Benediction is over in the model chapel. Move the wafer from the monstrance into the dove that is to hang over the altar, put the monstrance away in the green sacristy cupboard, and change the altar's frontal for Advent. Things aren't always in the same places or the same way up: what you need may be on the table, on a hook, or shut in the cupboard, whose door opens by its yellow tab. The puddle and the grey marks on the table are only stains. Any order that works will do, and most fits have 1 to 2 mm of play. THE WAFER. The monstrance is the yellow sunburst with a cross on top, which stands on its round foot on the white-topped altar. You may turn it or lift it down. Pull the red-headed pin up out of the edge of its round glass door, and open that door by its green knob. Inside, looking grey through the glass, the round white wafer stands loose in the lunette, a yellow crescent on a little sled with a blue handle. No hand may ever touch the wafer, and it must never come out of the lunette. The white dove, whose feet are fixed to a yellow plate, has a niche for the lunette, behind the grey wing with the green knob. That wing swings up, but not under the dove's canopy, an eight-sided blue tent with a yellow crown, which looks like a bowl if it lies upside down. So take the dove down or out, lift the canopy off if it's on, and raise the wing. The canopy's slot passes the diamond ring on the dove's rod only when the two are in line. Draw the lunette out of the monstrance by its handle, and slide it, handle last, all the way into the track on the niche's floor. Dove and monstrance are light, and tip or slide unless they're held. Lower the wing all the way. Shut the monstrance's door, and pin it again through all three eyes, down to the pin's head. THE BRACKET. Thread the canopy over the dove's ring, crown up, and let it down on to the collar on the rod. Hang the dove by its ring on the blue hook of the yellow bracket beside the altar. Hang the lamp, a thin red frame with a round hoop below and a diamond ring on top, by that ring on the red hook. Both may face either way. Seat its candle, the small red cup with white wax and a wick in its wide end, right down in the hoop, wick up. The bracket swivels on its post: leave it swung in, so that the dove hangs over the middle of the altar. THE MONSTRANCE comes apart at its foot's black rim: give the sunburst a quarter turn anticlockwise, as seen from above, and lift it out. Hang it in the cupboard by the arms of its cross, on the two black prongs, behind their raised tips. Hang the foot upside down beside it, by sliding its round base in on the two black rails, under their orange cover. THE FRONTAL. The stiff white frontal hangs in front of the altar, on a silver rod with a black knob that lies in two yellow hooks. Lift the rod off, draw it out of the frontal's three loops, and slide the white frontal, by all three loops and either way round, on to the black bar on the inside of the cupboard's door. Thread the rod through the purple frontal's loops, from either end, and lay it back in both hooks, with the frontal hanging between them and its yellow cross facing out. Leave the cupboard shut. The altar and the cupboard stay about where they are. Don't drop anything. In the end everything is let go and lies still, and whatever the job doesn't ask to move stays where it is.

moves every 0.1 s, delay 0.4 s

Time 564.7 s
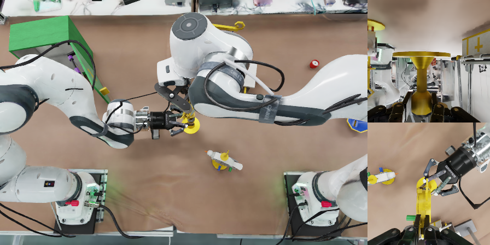C572 R502678327502600501421501561006e611603277 L505724326599512506494501600031e391609301

L502494505
R499501498 L502494505
R499501498 L502494504
R499501498 L502494504
R499496498 L502494504
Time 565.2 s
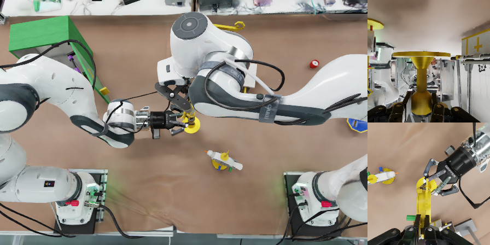C572 R503678328502600501421501561006e611603277 L505724327599512506493501600031e391610301

R499491498 L502494504
R500486499 L502494505
R500482499 L502494504
R501479499 L501496503
R503477499
R503480499 L498503499
R503484499 L497504497
R503488499 L497505497
R504491499 L497505497
R504491499 L497505497
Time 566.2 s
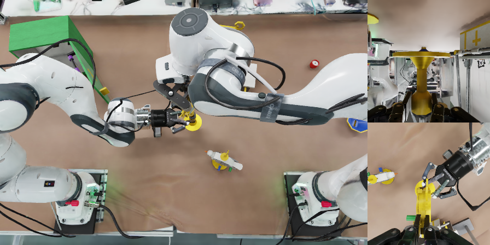C572 R502674328501600501421500561006e611603277 L507721329599509507493500600031e391610301

R503492500 L497505497
R502493500 L497505497
R502494499 L497505497
R502494499 L497505497
R502494499 L497505497
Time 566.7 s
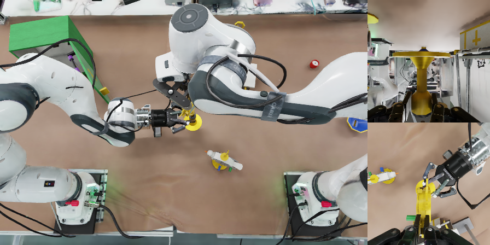C572 R502672328501600501421500561006e611603277 L507721329599509507493500600031e391610301

R502494499 L497505497
R502494499 L497503498
R502494499 L498502499
R501495499
R501497499
hold
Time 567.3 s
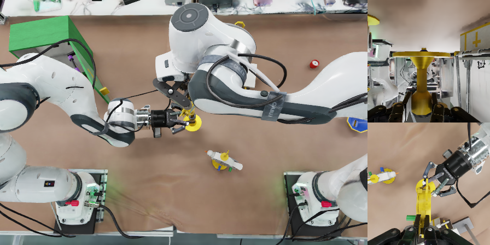C572 R502672328501600501421500561006e611603277 L506722328599509507493500600031e391610302

hold
hold
hold
L489498498
L477496497
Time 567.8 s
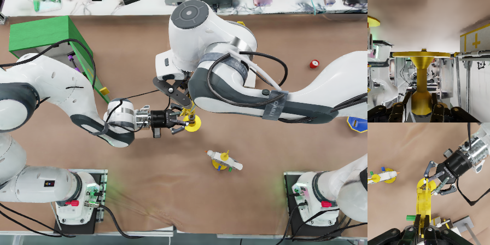C572 R502671328502600501421501561006e611603277 L506723328599510507493500600031e391610302

L468494496
L463490495500500498490
L464484499498498492490
L466481502496496487490
L469479507493494483490
L472480511491492480490
L475480513489490478490
L476481515488489476490
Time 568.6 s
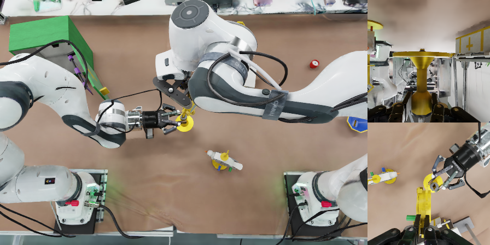C572 R502671328501600501421501561006e611603277 L496723329599507510490502600031e387609301

L477482515487489476490
L476482516487488476490
L476480516487488476490
L475478516487488476490
L476475516487489476490
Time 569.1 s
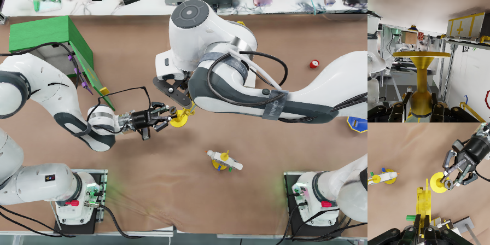C572 R502671328501600500421501561006e611603277 L486716333597486522480515597031e381613308

L476473517486489476490
L478469518484491476490
L481466519483492476490
L484460521483494476490
L485455523483495476490
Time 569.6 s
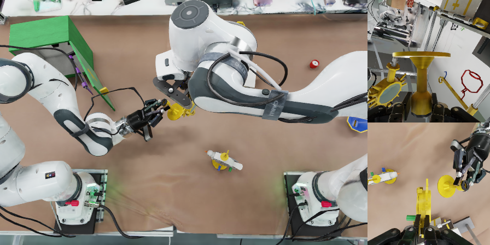C572 R502671328502600500421501561006e611603277 L479709339587467538473532591031e374622318

L486450525483498475490
L486446527483500475490e474486484
L485442528484503475490
L484440530484506476490
L484442529485508478490
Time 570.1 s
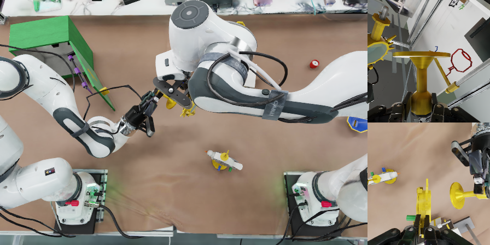C572 R502671328502600500421501561006e611603277 L472696349569452554478557579031e366626320

L485444527486511480490
L484448523487512482490e460480460
L484451520488513484490e456488462
L480454520488513484490
L476455521487512482490
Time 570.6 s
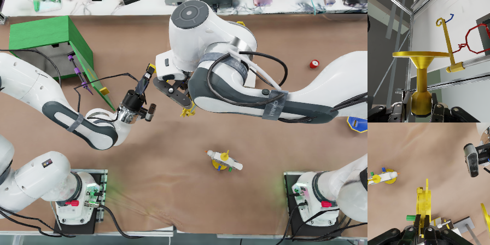C572 R502671328502600500421501561006e611603277 L467674363553444564500575566031e354622313

L471455522485512480490
L467455522484512479490e435529470
L475466516487508483490e447529481
L482475511492505488490
L492484505495503491490
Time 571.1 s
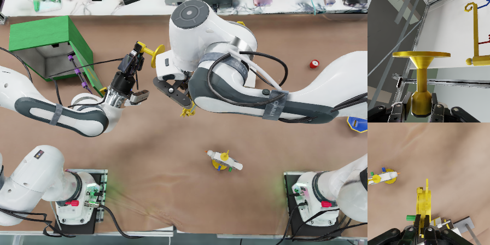C572 R503671328502600500421501561006e611603277 L460658371552442563522580556031e341617300

L501490500497503494490
L505493498498503496490
L506494498499503497490
L506494498499503497490
L506494498499503497490
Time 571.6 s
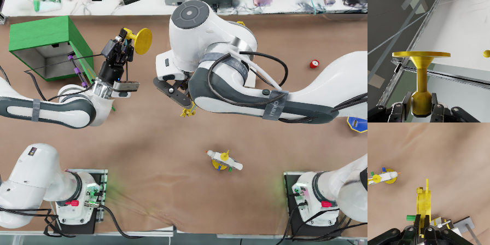C572 R503671327502600500421501561006e611603277 L450648377548443567538582543031e326622291

L506494498499503497490
L506494498499503497490
L506494498499503497490
L506494498499503497490
L504495500499502498490
L502497502
L500498503
L500499503
L500499503
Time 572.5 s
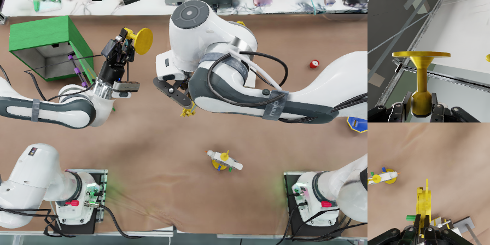C572 R503671327502600500421501561006e611603277 L452647376548442566540581542031e325623292

L500499503
L500499503
L500499503
L500499503
L499499503
L500499503
L500499502
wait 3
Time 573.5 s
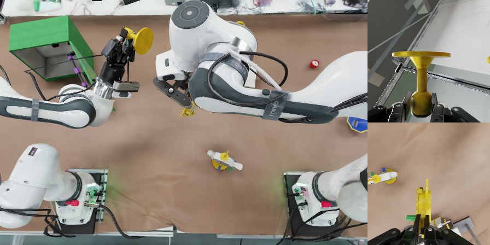C572 R503671328502600501421501561006e611603277 L452647376548442566541581541031e324624292

L488493506497502496490
L475486511494505491490
L466481515492505489490
L454482516491504488490e458529468
L449486514491504487490e456535465
L447489512490504487490
L462492505494503490490
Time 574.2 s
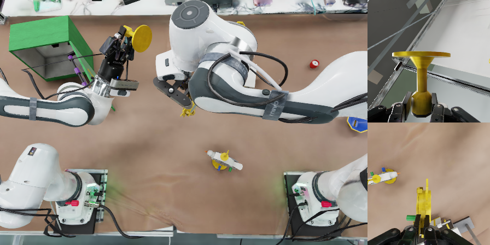C572 R503671328502600501421501561006e611603277 L450645378548442566546581537031e322625290

L463495502495503490490
L464500501495503491490
L460505502494503490490e478527470
L468505499496502493490e482523475
L465508499496502492490
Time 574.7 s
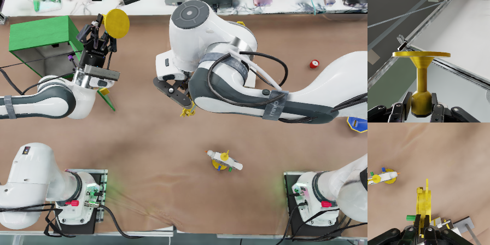C572 R503671328502600501421501561006e611603277 L434641385543445572558578525031e311633280

L463512499495502492490
L459516500494502491490
L467513498496501493490
L466514498496501492490
L467517497495501492490
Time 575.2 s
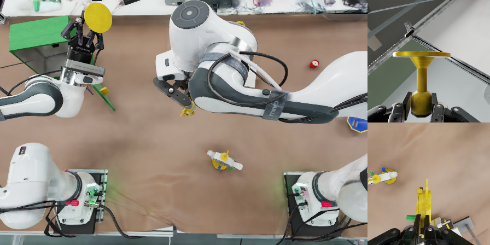C572 R503671328502600501421501561006e611603277 L420642389538446575567572517031e304641270

L463520498494501491490e489526472
L471516496496501493490e490524477
L469517495496501492490
L468518496496501491490
L464522497495501490490
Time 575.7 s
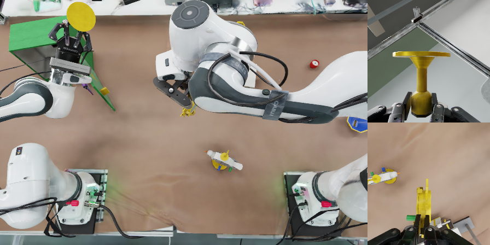C572 R503671328502600501421501561006e611603277 L405647392533449580574566511031e300646262

L473518496497501493490
L472519496496501493490
L471521496496501492490
L467525497495501491490e497522476
L474521497497501493490
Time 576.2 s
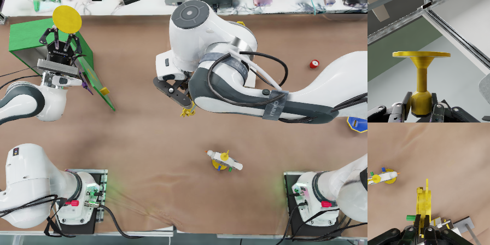C572 R503671328502600501421501561006e611603277 L392654394528453584581558506031e298653254

L473523496496501493490
L474524496496501492490
L471529495495502491490
L478523495497501493490
L478526494496501493490
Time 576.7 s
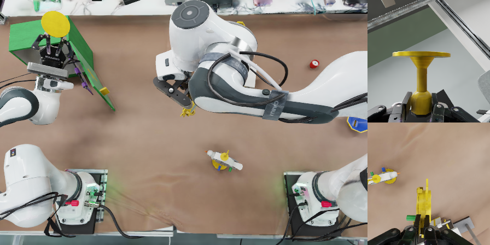C572 R503671328502600501421501561006e611603277 L380662394523457587586550502031e297658246

L479528493496501492490
L478533492495502491490
L484525492496502493490
L485528491496501493490e503505486
L487530490496502493490e503504487
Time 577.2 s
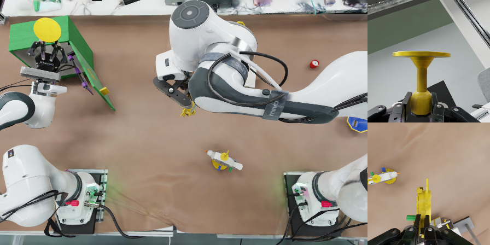C572 R503671328502600501421501561006e611603277 L370671395519461590591542499031e297663241

L486537489494502492490
L490532489495502494490
L491534488495502494490
L494536486495502494490
L495539486494503493490
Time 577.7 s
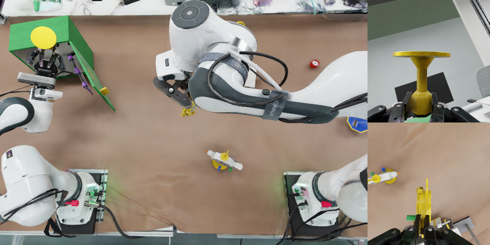C572 R503671328502600501421501561006e611603277 L361684394516466593595531495031e298666236

L496543484494503493490e502501492
L497543484494503492490e502501493
L498544483493503492490
L501532486495502495490
L501532485495503495490
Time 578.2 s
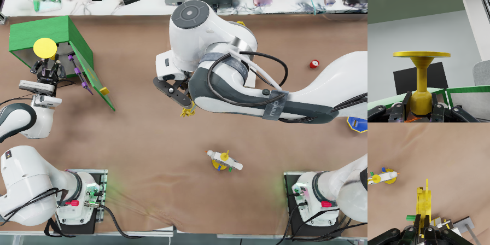C572 R503671328502600501421501561006e611603277 L355699391515474595597522491031e298669233

L501534485495503495490
L500541484494503494490
L501531486495503495490
L502531490495503495490e499497504
L503529494496503495490e498497508
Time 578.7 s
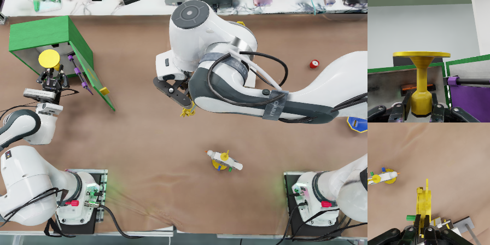C572 R503671328502600501421501561006e611603277 L352714388514481597599511488031e298671232

L504527496496503496490
L506520504497503497490
L507511510499503499490
L508504513500503500490
L508500513
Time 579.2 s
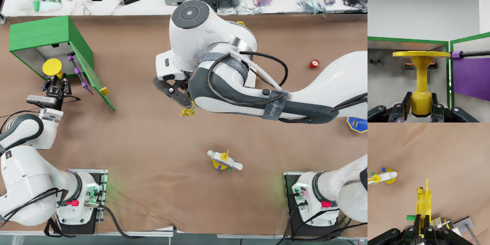C572 R503671328502600501421501561006e611603277 L349728386513488598599502487031e298673232

L507498512
L506496510
L505495509e497493514
L505495508e498491514
L505495508
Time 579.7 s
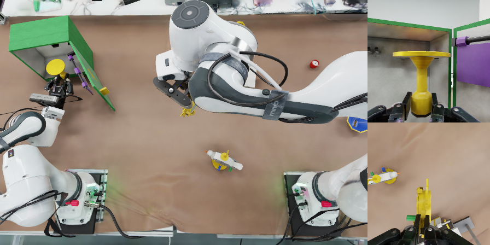C572 R503671328502600501421501561006e611603277 L349733390515491598599500485031e296674238

L504495507
L504494504
L504494501
L504494499
L504493497
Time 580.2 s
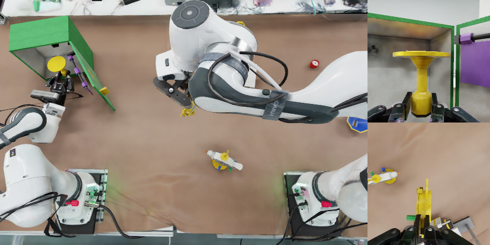C572 R503671328502600501421501561006e611603277 L349733394516491598599500484031e296674243

L504493497
L504493497
L504493497
L504493497
L505494497
L506495496
L505497496
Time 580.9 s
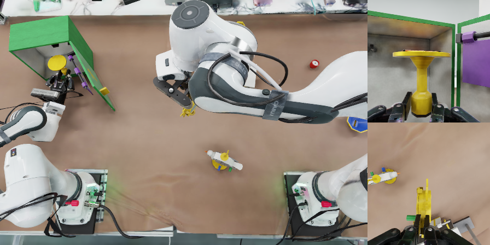C572 R503671328502600501421501561006e611603277 L349734395516491598599500484031e295674244

L504498495
L504498495
L503498495
L503498495
L503498495
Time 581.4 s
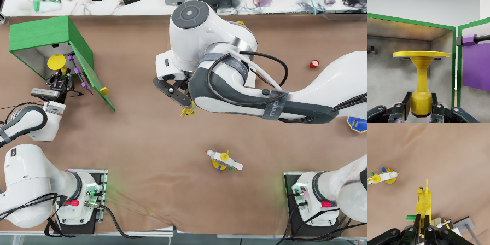C572 R503671328502600501421501561006e611603277 L349732396515490598599499484031e295674245

L503498495
L503498495
L503498495
L502499495
L501499496
L499500497
L498500498
L498500499
L498500499
hold
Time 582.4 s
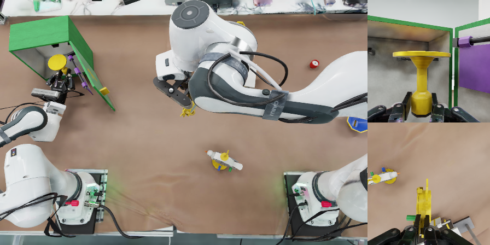C572 R503671328502600501421501561006e611603277 L351732395516490598599500484031e295673245

hold
hold
hold
hold
hold
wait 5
